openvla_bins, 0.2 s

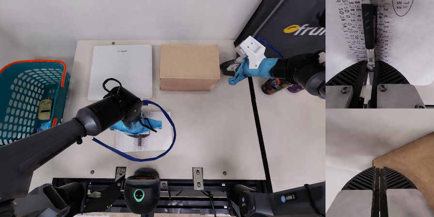R 240 -165 589, -50 -25 83, -71 67 -22, 0. L -86 97 558, 1 44 90, 100 -1 -1, 10. Camera 583, -1 -28 -96

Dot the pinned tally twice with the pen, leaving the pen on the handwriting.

128 128 128 128 128 128 0 129 128 128 127 127 128 0
